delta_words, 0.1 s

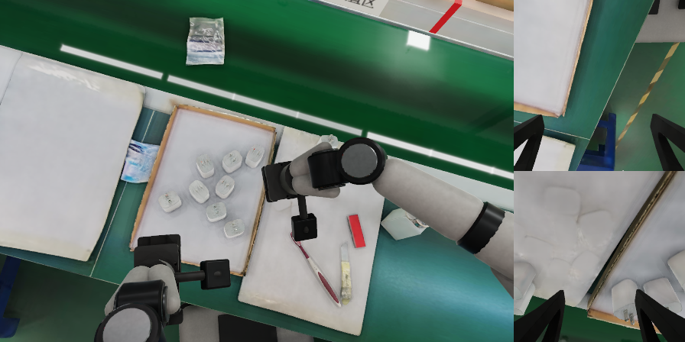R 132 683 174, -1 99 16, -98 2 -18, 59. L -90 647 -12, 0 100 0, 9 0 -100, 89. Camera 796, 10 96 28, 99 -11 0

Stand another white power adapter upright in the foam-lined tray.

R right 29 up 1 away 29 tipaway 3 cw 3 open 1
